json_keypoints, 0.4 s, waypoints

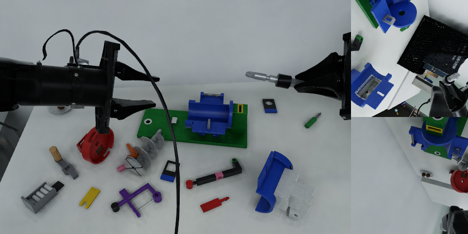R 374 -182 218, 43 71 -56, -90 26 -36, 11. L 363 82 225, 36 -82 -44, 51 -22 83, 36. Camera -12 20 547, 69 4 -72, 0 -100 -5
{"right": {"points": [322.2, -267.5, 285.2, 387.4, -186.2, 223.7, 359.9, -178.2, 212.8]}, "left": {"points": [319.1, 180.6, 278.3, 376.7, 75.9, 248.4, 348.6, 88.4, 202.1]}}

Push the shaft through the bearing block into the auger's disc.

{"right": {"points": [345.8, -311.4, 188.3, 406.8, -230.9, 122.6, 389.2, -227.2, 113.9]}, "left": {"points": [319.3, 180.6, 278.2, 377.1, 75.8, 248.6, 348.6, 88.4, 201.7]}}
